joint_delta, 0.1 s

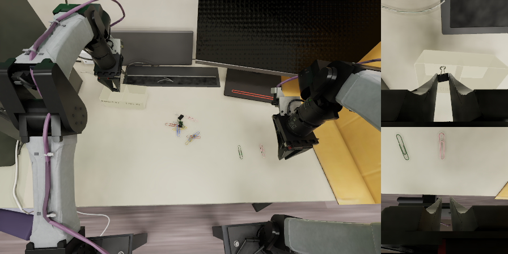R joints -15 87 61 -65 0 -16, 205 -298 97, -2 0 -100, 0 -100 0, 15. L joints -2 149 143 -74 0 2, 505 213 54, 18 -1 -98, -7 -100 0, 20. Camera 57 -5 544, 48 -8 -87, -7 -100 5

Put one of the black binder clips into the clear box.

R500500500500500500501 L510494460527505513488
